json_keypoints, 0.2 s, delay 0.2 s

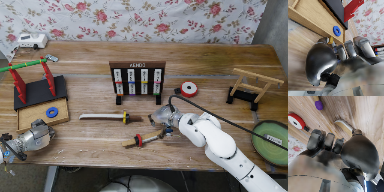R 431 -85 60, -9 28 -95, -95 -31 0, 43, tips 28 -132 248, 28 -186 247, 29 -143 144, 51 -138 138, 63 -148 117. L 463 402 19, 82 27 -50, 30 -95 -2, 12, tips -40 158 226, -39 180 226, -14 157 133, 6 160 130, 24 168 117. Camera 32 -28 877, 57 0 -82, -1 -100 0
{"right": {"points": [442.6, -119.3, 174.6, 461.6, -75.5, 60.1, 401.3, -94.8, 60.2], "thumb": [27.9, -132.3, 247.8], "index": [28.1, -186.0, 246.8], "middle": [28.6, -142.8, 144.4], "ring": [50.8, -138.5, 137.7], "little": [63.4, -148.2, 117.0]}, "left": {"points": [364.0, 369.9, 78.4, 467.7, 387.4, 18.4, 458.1, 417.6, 19.0], "thumb": [-39.6, 157.8, 225.8], "index": [-39.0, 180.1, 226.0], "middle": [-14.1, 157.5, 133.1], "ring": [5.5, 159.9, 130.3], "little": [23.5, 168.2, 116.8]}}

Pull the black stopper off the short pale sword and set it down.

{"right": {"points": [441.9, -119.4, 161.0, 464.0, -75.3, 46.8, 401.4, -95.3, 45.9], "thumb": [28.0, -132.5, 247.8], "index": [28.2, -185.7, 246.7], "little": [63.3, -148.3, 117.0]}, "left": {"points": [363.6, 369.8, 78.4, 465.5, 392.8, 18.5, 459.4, 411.9, 18.9], "thumb": [-39.4, 157.8, 225.7], "index": [-38.8, 179.7, 225.8]}}
